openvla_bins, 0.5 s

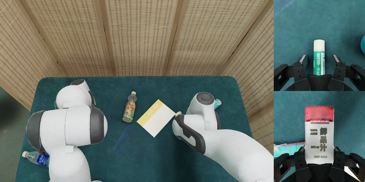R 279 203 1037, 3 53 85, -87 42 -24, 50. L -260 208 1168, 11 77 63, -96 25 -13, 54. Camera 1158, -1 -46 -89

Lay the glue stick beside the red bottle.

128 128 128 128 128 128 30 128 128 128 129 128 127 8
